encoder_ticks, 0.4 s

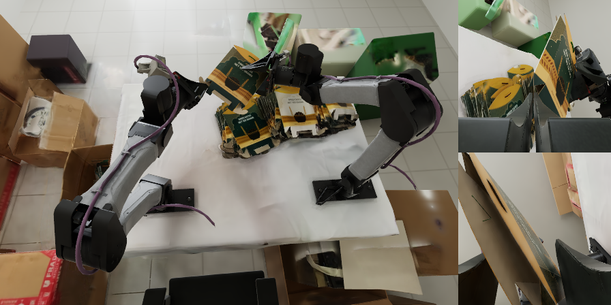R joints 27 99 52 34 -39 97, 341 17 207, 39 91 -17, -31 -5 -95, 58. L joints -18 49 28 11 9 -52, 293 155 224, 87 -46 -18, -14 -59 80, 1. Camera -176 132 776, 41 -7 -91, -8 -100 4
2359,3171,2641,2432,1605,3152,58,1843,2609,2370,2168,2156,1452,1

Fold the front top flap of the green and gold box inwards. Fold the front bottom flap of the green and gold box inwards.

2353,3169,2671,2426,1594,3140,58,1778,2613,2403,2120,2117,1716,0
